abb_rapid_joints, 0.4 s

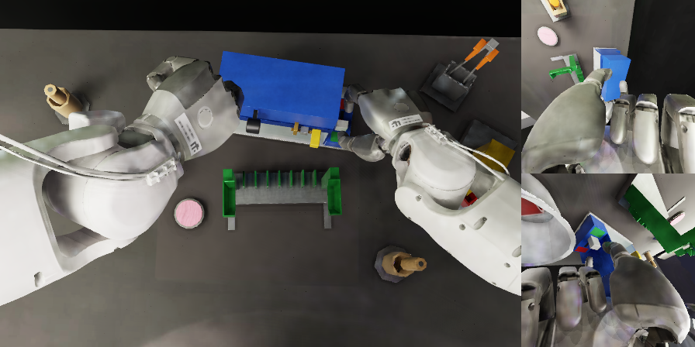R joints 70 -44 -3 86 -90 -1 -23, 524 -120 75, 13 31 -94, -97 23 -6, 32, tips -54 -66 200, -50 -106 199, -29 -70 100, -9 -76 95, 9 -85 85. L joints 132 -39 -51 113 -110 6 -15, 492 96 265, 50 19 -84, 67 -70 24, 26, tips -46 79 194, -43 112 193, -23 78 97, -4 79 90, 17 85 83. Camera 302 11 866, 16 1 -99, 4 -100 -1
T_ROB_R: MoveAbsJ [69.8,-44.4,-3.4,85.6,-89.5,-1.3,-23.4], vmax, fine, tool0;
T_ROB_R: g_MoveTo 31.8;
T_ROB_R: Set_thumb [-53.9,-66.0,200.1];
T_ROB_R: Set_index [-50.4,-105.6,199.5];
T_ROB_R: Set_middle [-29.2,-70.4,100.1];
T_ROB_R: Set_ring [-9.1,-75.5,95.1];
T_ROB_R: Set_little [8.5,-84.8,84.6];
T_ROB_L: MoveAbsJ [132.4,-38.7,-50.6,112.8,-109.7,6.3,-15.2], vmax, fine, tool0;
T_ROB_L: g_MoveTo 25.7;
T_ROB_L: Set_thumb [-46.0,79.1,193.5];
T_ROB_L: Set_index [-43.1,111.7,193.0];
T_ROB_L: Set_middle [-23.4,77.6,97.3];
T_ROB_L: Set_ring [-3.7,78.9,90.5];
T_ROB_L: Set_little [16.5,85.3,83.3];

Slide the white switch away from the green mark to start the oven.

T_ROB_R: MoveAbsJ [68.5,-42.2,-3.9,82.6,-90.2,-2.8,-22.7], vmax, fine, tool0;
T_ROB_R: g_MoveTo 33.8;
T_ROB_R: Set_thumb [-53.8,-66.5,199.9];
T_ROB_R: Set_index [-50.1,-104.8,199.2];
T_ROB_L: g_MoveTo 27.8;
T_ROB_L: Set_thumb [-45.7,79.8,193.3];
T_ROB_L: Set_index [-42.8,111.0,192.7];
T_ROB_L: Set_middle [-23.5,77.7,97.2];
T_ROB_L: Set_ring [-3.6,78.7,90.6];
